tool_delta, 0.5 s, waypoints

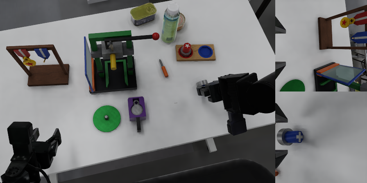R 240 844 377, -15 86 49, -95 0 -30, 52. L -268 783 199, 1 65 76, 100 0 -1, 53. Camera 900, 0 92 39, 100 0 0

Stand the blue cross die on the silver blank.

R516501531500500501501 L500500500500500500501
